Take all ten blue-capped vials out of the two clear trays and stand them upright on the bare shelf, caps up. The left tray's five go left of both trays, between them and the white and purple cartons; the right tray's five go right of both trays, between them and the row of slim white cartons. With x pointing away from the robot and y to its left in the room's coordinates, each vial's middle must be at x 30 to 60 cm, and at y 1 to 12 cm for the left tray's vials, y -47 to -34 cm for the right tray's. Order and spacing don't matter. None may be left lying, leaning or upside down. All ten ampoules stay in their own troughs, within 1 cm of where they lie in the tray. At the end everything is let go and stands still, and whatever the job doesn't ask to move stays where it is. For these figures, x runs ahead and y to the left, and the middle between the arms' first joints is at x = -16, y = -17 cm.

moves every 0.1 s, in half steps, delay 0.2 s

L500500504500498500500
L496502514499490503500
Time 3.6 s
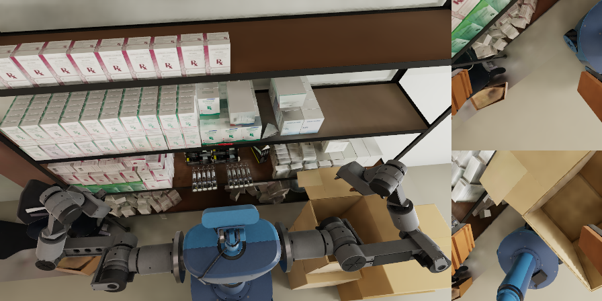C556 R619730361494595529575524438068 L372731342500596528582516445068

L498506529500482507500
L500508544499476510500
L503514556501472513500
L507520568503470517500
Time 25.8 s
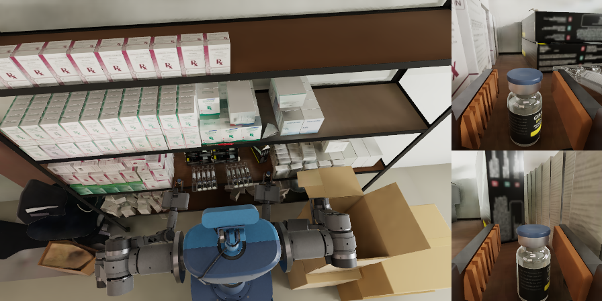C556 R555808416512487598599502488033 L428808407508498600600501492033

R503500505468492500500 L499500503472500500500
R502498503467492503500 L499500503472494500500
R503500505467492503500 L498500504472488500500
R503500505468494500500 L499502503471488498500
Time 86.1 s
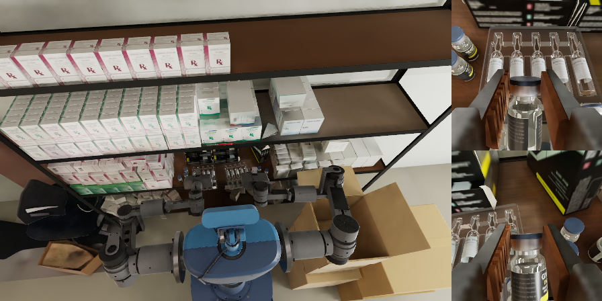C556 R531796416496553585600507500019 L458797409495571570600500508019

R515500498518508503500 L480500498519500501500
R511502496518506503500 L480498498517502502500
R521500497527510507500 L476496498525502499500
R516502495519508505500 L483500498518500499500
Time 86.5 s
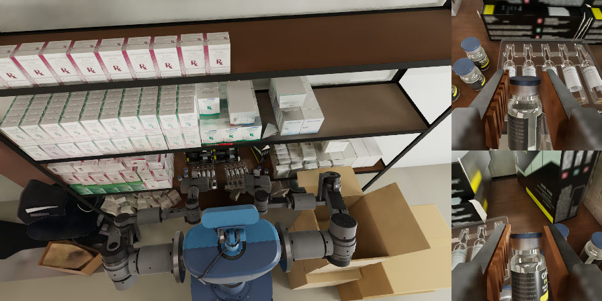C556 R536795416501538592599510495019 L454796409495560580600499507019

R513502495518508503500 L482500497519502501500
R519500493526510505500 L475498496526502501500
R515502494521506504500 L480500498517502502500
R513502495520506502500 L482502497517502502500
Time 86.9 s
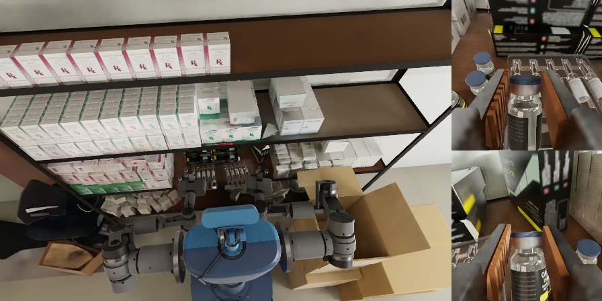C556 R540795416506521598598516490019 L450795409497545589600497505019

R518500492528508504500 L475500496525502499500
R512502493520506502500 L481502495519502501500
R511504491522504501500 L481504495520502502500
R515504489530504503500 L475506494526502501500
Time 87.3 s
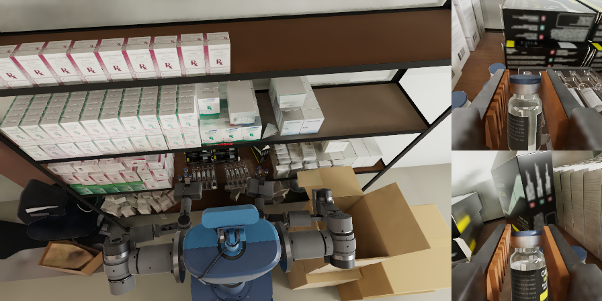C556 R543795415511504599597521488019 L445795408498531595600496503019

R508504491519504501500 L483506494517502502500
R507506492521502500500 L485508495517504502500
R511508491532500500500 L480512493526504501500
R505506493521500500500 L485510495518502503500
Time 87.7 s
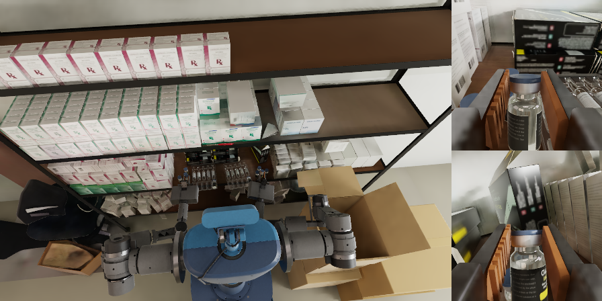C556 R546796413514486598596524489019 L441796407500515599600496501019

R502508492519496496500 L488510495518504503500
R507514492526490494500 L484514493524504502500
R503512494520492495500 L487512494518502503500
R503512498516490488500 L491512496518504503500
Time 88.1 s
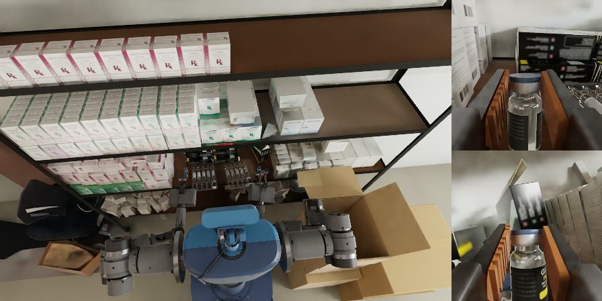C556 R547798412512468594597525496019 L437798406502499600600497498019

R504516500518486483500 L488520495524506502500
R504514500513490486500 L493514495517504502500
R502514503506494490500 L499514498510504501500
R502518508503494489500 L498520501510504501500
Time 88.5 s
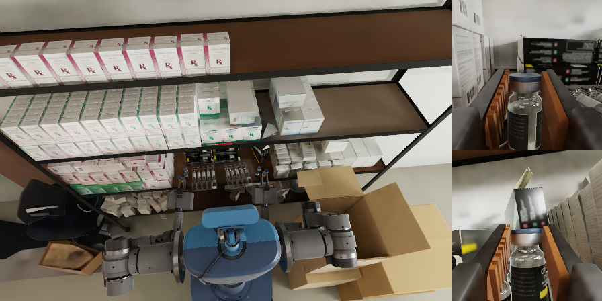C556 R550801412501455589598516507019 L435802405505484599600499495019

R500518507503496489500 L499518503510502501500
R500516507502498492500 L499514503507502500500
R498512504 L501514502
R499512503 L501514502
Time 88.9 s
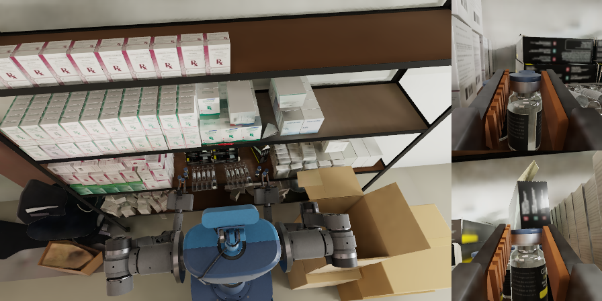C556 R550805413494453588599508511019 L434805406507477597600500492019

R498510501 L501508502
R497506499 L500506500
R499502498500498500514 L500504500500500500514
R500500500500498500508 L500500500500498500508
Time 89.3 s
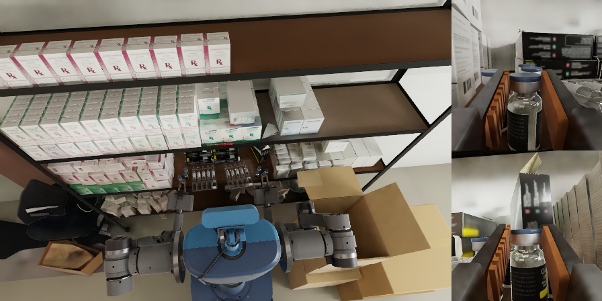C556 R550807414493453588599507511019 L434807406508476597600500492019

hold
hold
hold
hold
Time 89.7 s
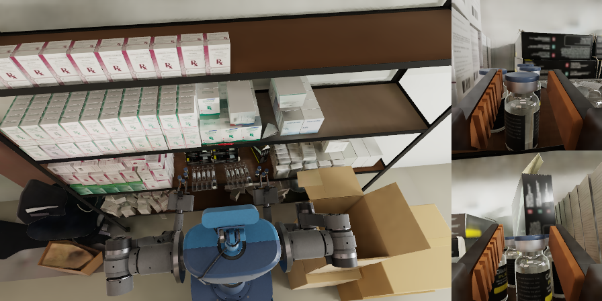C556 R549807413493453588599507512028 L435808406508476597600500492028

hold
R501500495500502500500 L500500496
R500498488 L498498489
R500498488500504500500 L498498489
R502498492 L499498491
R500498493 L499498491
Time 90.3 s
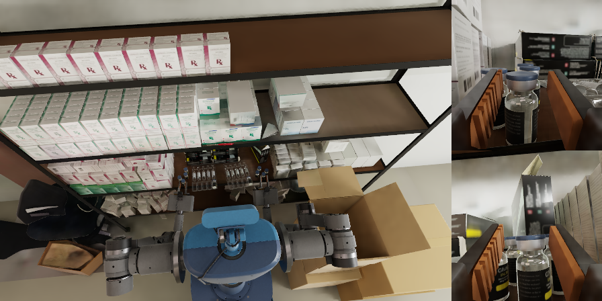C556 R549807412494453588599507511028 L435807404507476597600500492028

R502498492500502500500 L499498491
R502500492 L499498494
R501500495 L500500496
R500492488502506499505 L499492487500500500505
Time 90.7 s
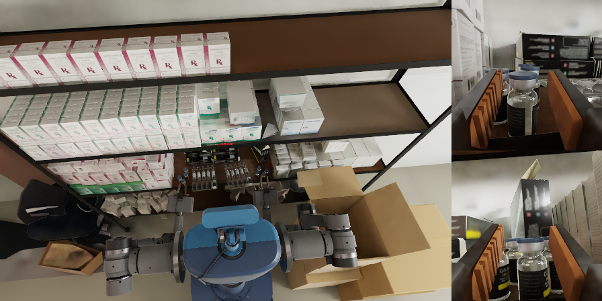C556 R549806410495453588599508510028 L434807403507476597600500493028

R502486480502510499505 L498484480500500500505
R501490486500506500500 L497490488
R502498496 L498498497
hold
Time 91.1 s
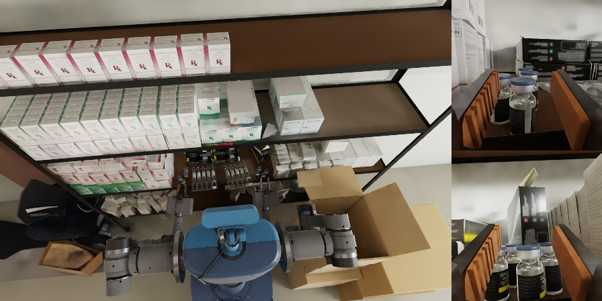C556 R549804407499452588600507505033 L434805400507476597600500493032

hold
hold
R493494504489508504490 L513496502487500498490
R485490506479516508490 L524492505475500496490
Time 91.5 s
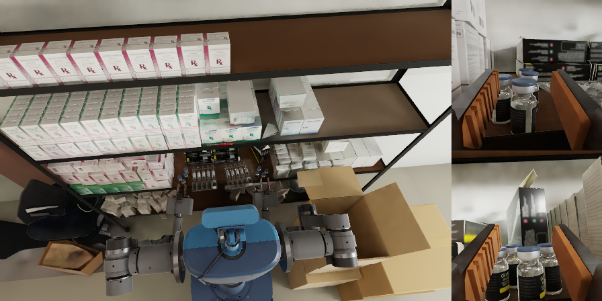C556 R549804407499452588600507505033 L434805400507476597600500493032

R490494506483512507500 L515496503479500496500
R488492507481508507500 L515496503481498495500
R483490507475510505500 L522494506475498496500
R488492507481508507500 L519494505479500496500
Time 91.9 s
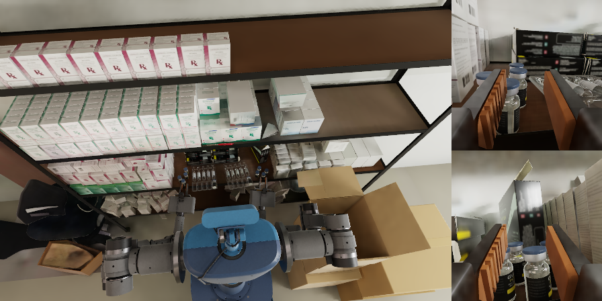C556 R547803408509464593599511495024 L438804400506490599600497493023

R490494506480502502500 L519496505481500495500
R488492507476498498500 L522498506476498495500
R491494508478496499500 L521496504479498496500
R490494506480492498500 L522496506479500496500
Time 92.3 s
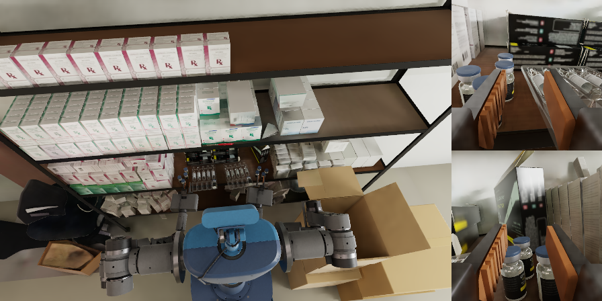C556 R544801409513480597599512489024 L442803401505507600600493495023

R489494504479490496500 L525498506476500495500
R492496502481490495500 L524498505479500496500
R490496503480490493500 L524498505479500496500
R489496504478488494500 L526498505475500496500
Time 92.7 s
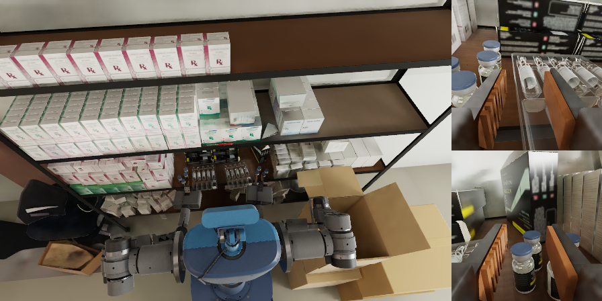C556 R541800410507496600599507493024 L447803402505523597599490497023

R490496503481490495500 L524498505477500497500
R492498502480492493500 L524496505479500496500
R489498504477492492500 L526498505476500495500
R489498504480492493500 L526498505479500496500
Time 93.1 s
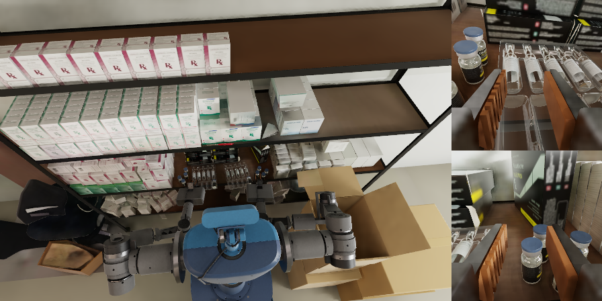C556 R539799411500510600600503500024 L451803403506538592599488499023

R489498502480494493500 L526496505478502499500
R488498503476496491500 L526496505476502498500
R489498504479494491500 L524496505479500496500
R488498503480496493500 L525498504477500497500
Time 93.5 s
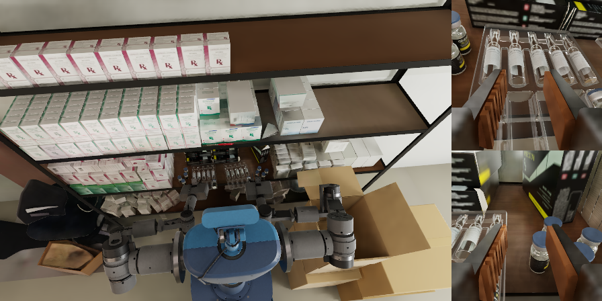C556 R537799411495526596600497506024 L457802404507553584599486501023

R485498502477496492500 L526498505476500498500
R488496503480496493500 L524496505480502498500
R490498503480498493500 L525496504478502499500
R488500503474498492500 L526498505476500498500
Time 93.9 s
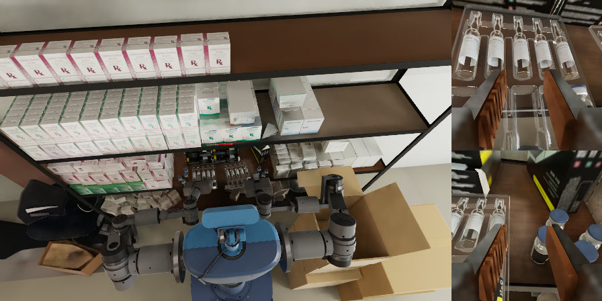C556 R535799412495545589599491510024 L463802405509568572599483504023

R488498503477498492500 L524498502480500498500
R488496503480498493500 L523498503480500498500
R488502500478498494500 L523498503477500497500
R489500502480498493500 L522498501477500497500
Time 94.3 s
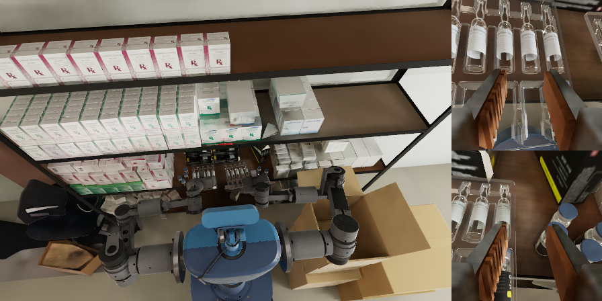C556 R533800412497560580598487513024 L468801406510579560598483506023

R494498501488500495500 L513498502488500500500
R494500501489500497500 L513500502488500500500
R491504501484498496500 L515502503483500498500
R491502501482500497500 L515500503482500497500
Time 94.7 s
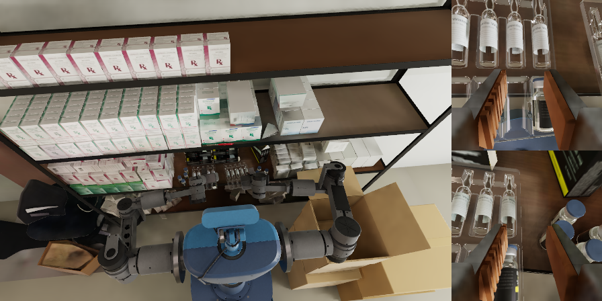C556 R531799412499569573598485516024 L471801407511586550598482508023

R494502501484500496500 L514500501485500497500
R494504501485500495500 L513502502486500496500
R493506500486500496500 L511504503485500497500
R495506499486498496500 L510506501486500499500
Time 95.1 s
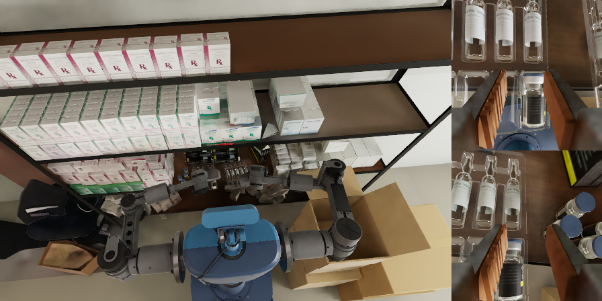C556 R530801413502579562597483518024 L474802407513592538598482511023

R496504500486500496500 L509504499487500498500
R496504500487500498500 L507504500489500497500
R497502499495500499500 L504502500
R498504501497500499500 L503504501497500499500
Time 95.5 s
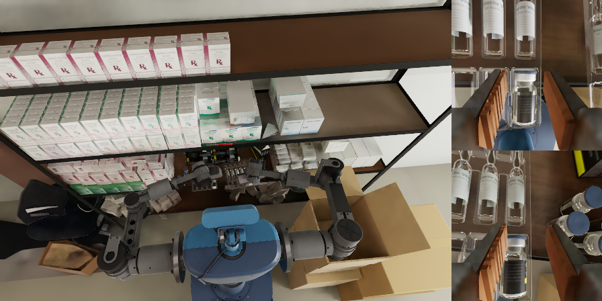C556 R529802413504584554596483520024 L476803408514595529598482512023

R498506501495500499500 L503506501
R500506500 L502506499497500499500
R499506498497500499500 L500504500
R500504500496500500500 L500504500497500499500
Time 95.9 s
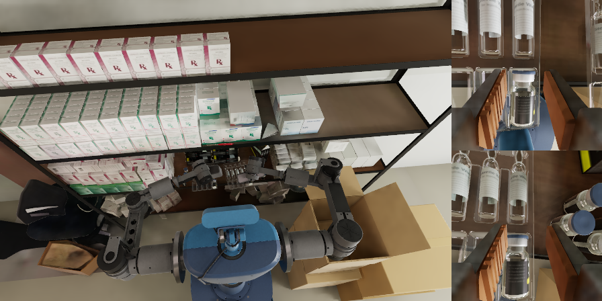C556 R528803413505586550596483521024 L477803408515595526597482513023

R498504501496500500500 L503504501
R498504501 L503504501497500499500
R499504498496500498500 L502506499
R499506498 L500504500498500501500
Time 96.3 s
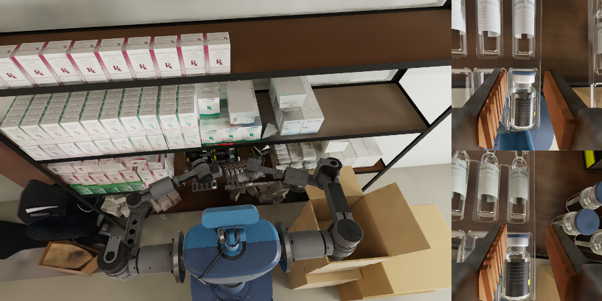C556 R528804413505588548596483521024 L477804408515596524597481513023

R498504501497500499500 L500504500496500500500
R500504500 L503504501
R499504498496500500500 L503504501
R500506500 L502504499
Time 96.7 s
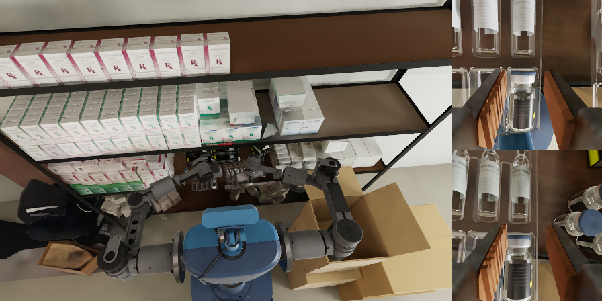C556 R528805413506589546596482521024 L477805408516596522597481513023

R498506501497500499500 L500504500497500499500
hold
hold
hold
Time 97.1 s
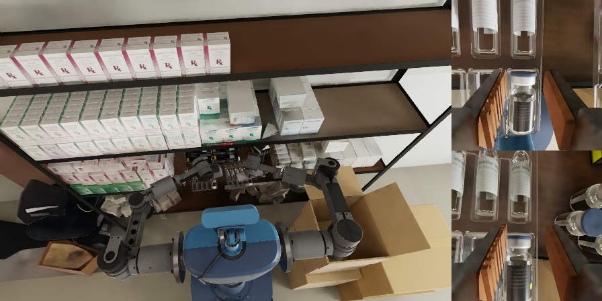C556 R528806413507590544596482522024 L477806408516597521597481513023

hold
R496508498497502499500 L501510502
R495516496494502497500 L504518502
R495518496492502498500 L503518501498502501500
R497516499495502499500 L500516500
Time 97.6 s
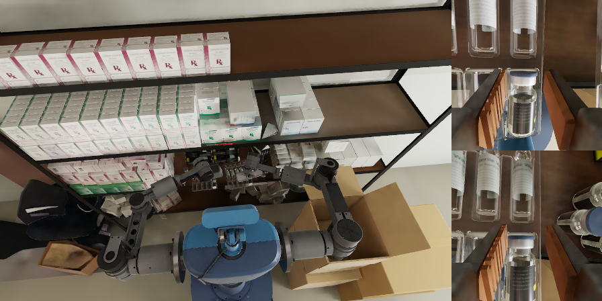C556 R527807413507590542596482521024 L478808408516597520597481514023

R498512501 L500510500
R499508498496500500500 L500508500
R499506498 L500506500497500499500
L501504502
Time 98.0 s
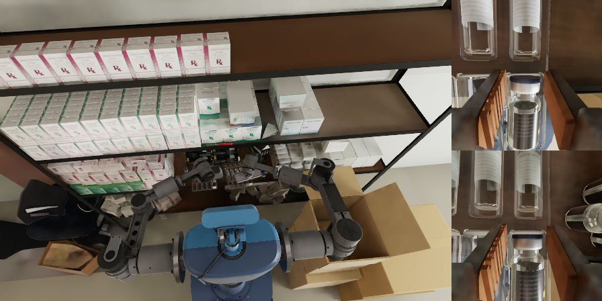C556 R527810412509592538596482521024 L478811408515597519597482513023

R500502500500500500491 L503502501500500500492
R500500500500500500491 L500502500500500500492
L499500498
hold
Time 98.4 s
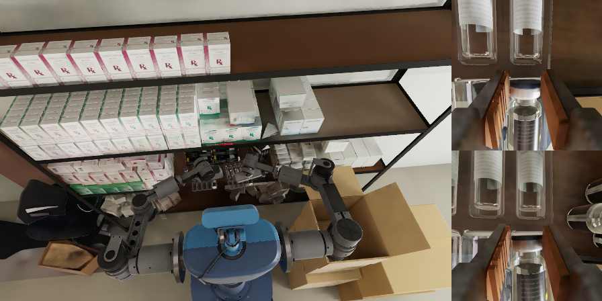C556 R527811412509592537596482521019 L478811409516597519597482513019

hold
R501498502502500492506 L500498500502498492506
R503496501506498483500 L498496501503498482500
R499490498507498489500 L495490503506500487500
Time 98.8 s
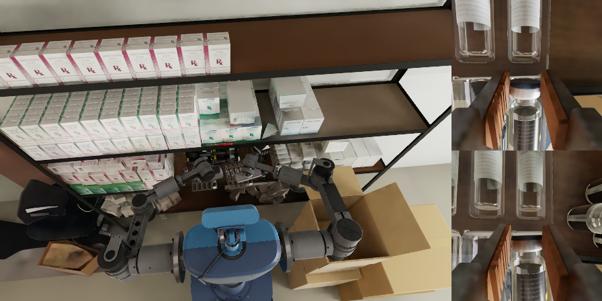C556 R527810412510592538596481521019 L478811408517597519597480513019

R497484502508500498500 L495486503508500498500
R499480505509500499500 L498480504510500501500
R500478504510500501500 L499476503512500500500
R500474504512500505500 L499474505513500502500
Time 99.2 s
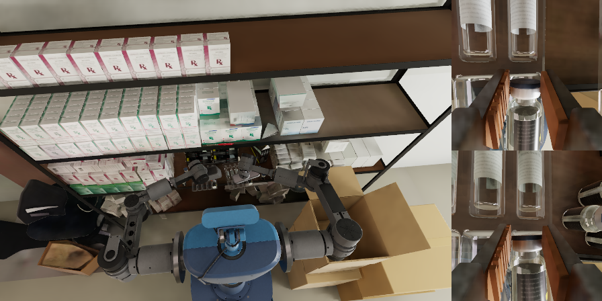C556 R526808412515589542594474521019 L478809408523594523596473512019

R500472504513500506500 L499474505512500505500
R501484502508500502500 L498484501506500503500
R501496502 L500496500
hold
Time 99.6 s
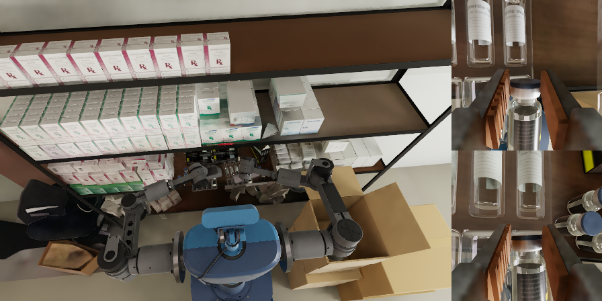C556 R526803413512586550595476519019 L478804409522592531596474510019

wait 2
R501510497495500503500
R501520497489500504500
R501518497490500503500
R501516497492500502500
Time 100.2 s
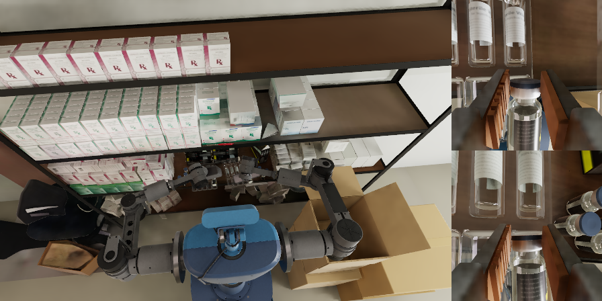C556 R526804413511587548595477520019 L478804409522592532596474510019

R501516497490500503500
R500514496491502505500
R499508498
R500508500496500500500
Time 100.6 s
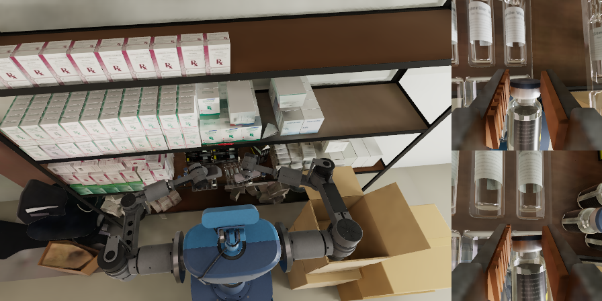C556 R526807412509590542596480521019 L478804409522592532596474510019

R501512497
R499508498496500500500
R500506500
R500506500
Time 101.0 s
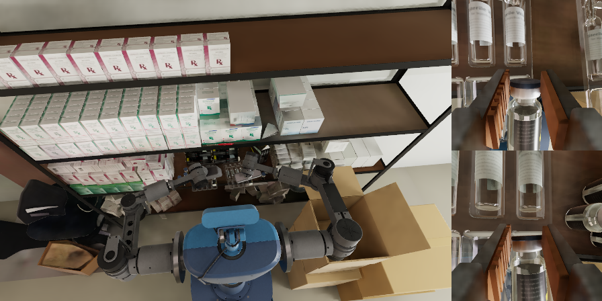C556 R527810412509592539596482521019 L478804409522592532596474510019

R500502500500500500514
R500500500500500500506
hold
hold
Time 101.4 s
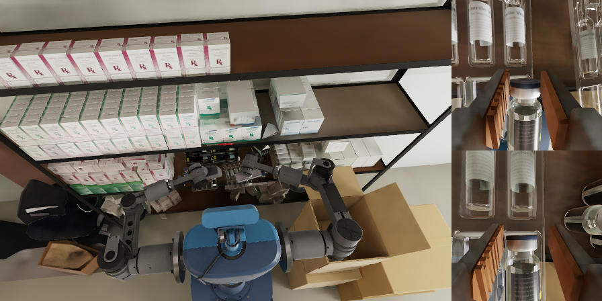C556 R527810413509592539596482521027 L478804409522592532596474510019

hold
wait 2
R500496500
R499492498503500501500
R500488500506498506500
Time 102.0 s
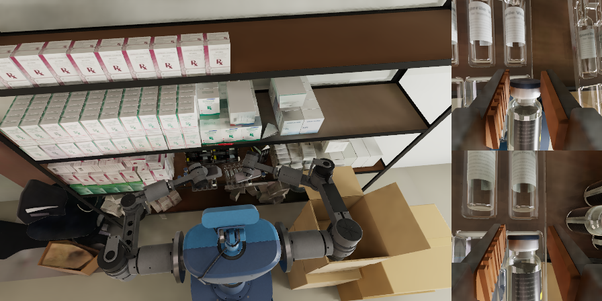C556 R527810413509592539596482521026 L478804409522592532596474510019

R501484502505498509500
R504482502505500509500
R503482501506500510500
R503490501503500505500
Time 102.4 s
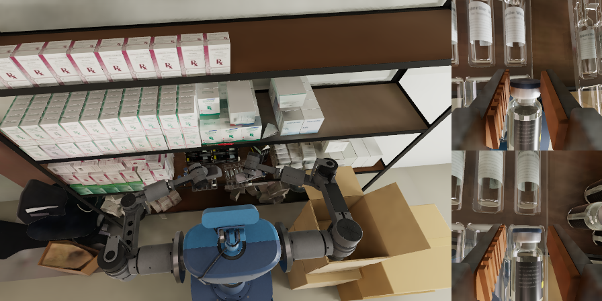C556 R526808411504591541596485522026 L478804409522592532596474510019

R504498502
hold
hold
hold
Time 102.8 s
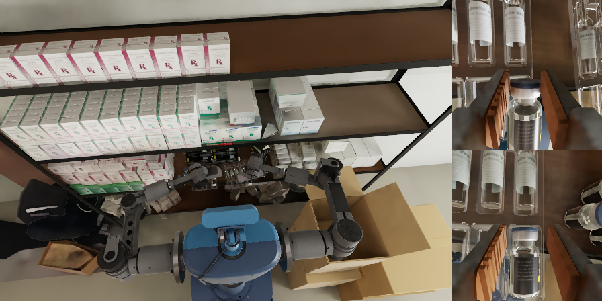C556 R527806411501591542597488522026 L478804409522592532596474510019

R498500501
R496502500499498503500
R496502500
R497504499
R497504499498500501500
R498502501
R498502501
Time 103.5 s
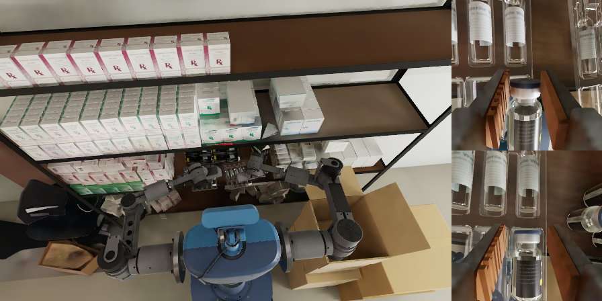C556 R526807412500591542597490522026 L478804409522592532596474510019

R498504501497500499500
R500506500
R499506498
R498504501497502499500
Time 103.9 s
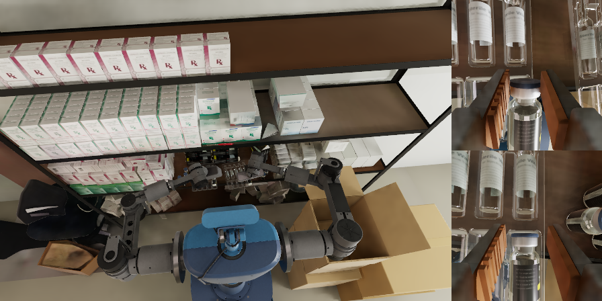C556 R526807412500591541597490522026 L478804409522592532596474510019

R498504501
hold
hold
hold
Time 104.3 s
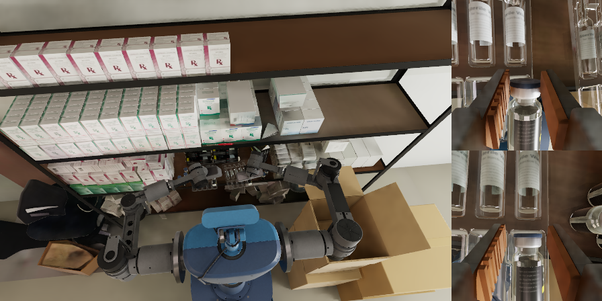C556 R526808412501592540597490521026 L478804409522592532596474510019

hold
R501504502
R503508501497498499500
R503510501
R501508502497500499500
R498506501
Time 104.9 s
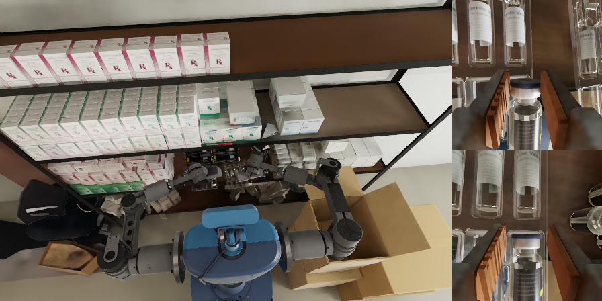C556 R526809412501592539597490522026 L478804409522592532596474510019

R498504501
R500502500498500501490
R500500500498500501490
R500500500500500500495
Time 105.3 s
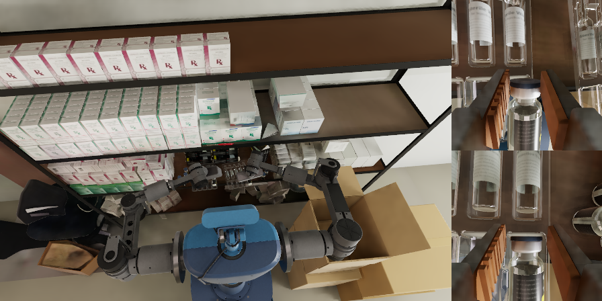C556 R526810413501593538597490522023 L478804409522592532596474510019

hold
hold
R504498500499502505506
R507496500499502510500
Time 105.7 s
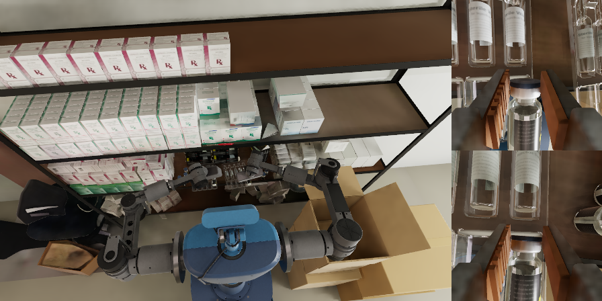C556 R526810413501593537597490522020 L478804409522592532596474510019

R505490504504500507500
R502484503507500505500
R500480504509500504500
R501476506511500503500
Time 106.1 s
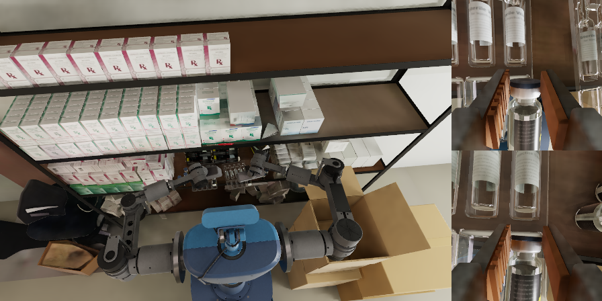C556 R526809412496593538597495522020 L478804409522592532596474510019

R500474504513500502500
R500472504513500499500
R499484503509500499500
R500496500
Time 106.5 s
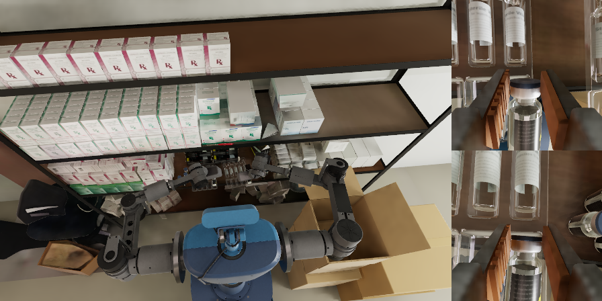C556 R526804413494589546597495522020 L478804409522592532596474510019

hold
hold
hold
hold
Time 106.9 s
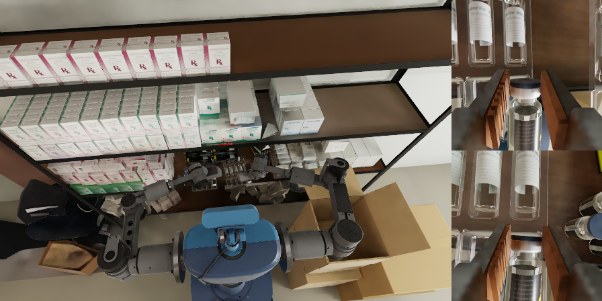C556 R526803413494587548597495522020 L478804409522592532596474510019

hold
hold
hold
hold
